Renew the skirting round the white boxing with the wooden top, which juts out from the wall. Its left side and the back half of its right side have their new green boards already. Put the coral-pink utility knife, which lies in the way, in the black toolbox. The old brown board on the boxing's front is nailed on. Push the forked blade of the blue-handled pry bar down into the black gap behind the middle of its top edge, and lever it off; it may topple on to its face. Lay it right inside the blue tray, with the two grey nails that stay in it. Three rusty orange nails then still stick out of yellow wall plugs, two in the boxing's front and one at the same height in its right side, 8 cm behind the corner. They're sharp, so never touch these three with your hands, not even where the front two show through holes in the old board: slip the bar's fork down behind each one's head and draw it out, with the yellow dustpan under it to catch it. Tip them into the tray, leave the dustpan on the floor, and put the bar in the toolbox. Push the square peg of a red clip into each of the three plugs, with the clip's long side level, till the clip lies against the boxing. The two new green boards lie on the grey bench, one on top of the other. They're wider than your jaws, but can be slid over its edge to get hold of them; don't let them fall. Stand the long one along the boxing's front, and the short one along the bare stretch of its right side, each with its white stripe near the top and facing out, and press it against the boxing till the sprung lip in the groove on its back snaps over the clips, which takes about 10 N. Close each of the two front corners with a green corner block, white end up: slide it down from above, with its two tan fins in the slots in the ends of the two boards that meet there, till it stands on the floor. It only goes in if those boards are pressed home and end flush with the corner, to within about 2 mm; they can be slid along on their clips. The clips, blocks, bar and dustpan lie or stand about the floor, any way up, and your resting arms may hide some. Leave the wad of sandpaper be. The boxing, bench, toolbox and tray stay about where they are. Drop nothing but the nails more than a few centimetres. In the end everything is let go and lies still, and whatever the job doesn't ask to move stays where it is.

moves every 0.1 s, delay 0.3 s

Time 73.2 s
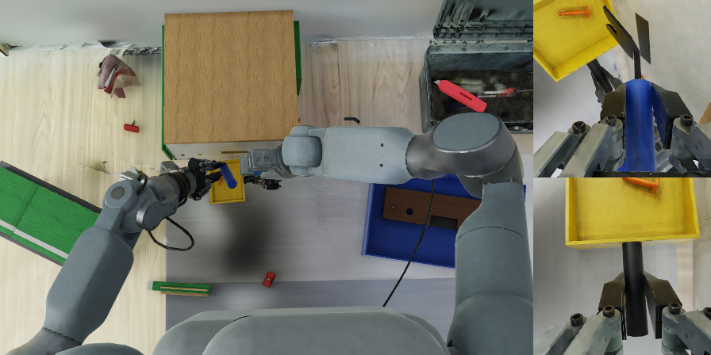C580 R496828308465594499492499600016e583693291 L479801312551576540513448584020e409720200

R531499500 L532491508501500497490e522513505
R518499499 L521493506
R513500501e512500494 L515497505500500496490
R511500502e511501494 L517499505500500494490
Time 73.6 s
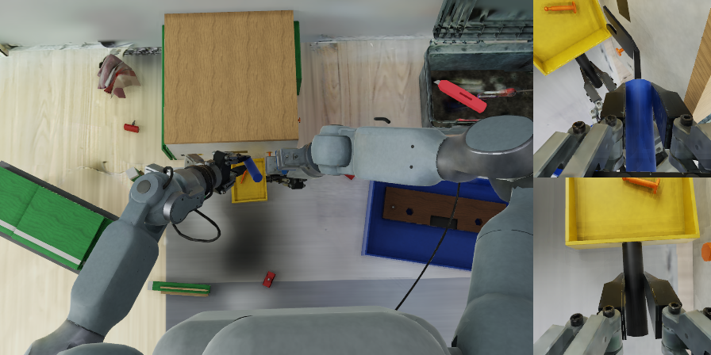C580 R509827308465594498492499600016e594690289 L493796315553575540512447584020e416725203

R513501503 L516501505500500495490
R510501503 L513502503500500496490
R508501503 L511501503500500497490
R507501502 L509501502500500497490
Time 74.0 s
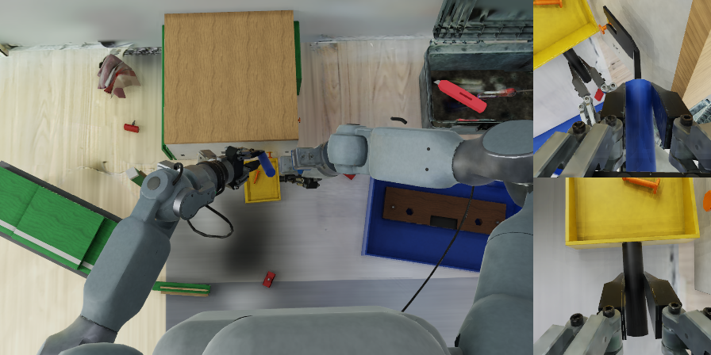C580 R517828308465594498492499600016e599689287 L500795317557571541509445583020e420727204

R506500501 L509499502
R505500501 L507500502500500498490
R505500502 L508500502
R505500502 L507501502500500498490
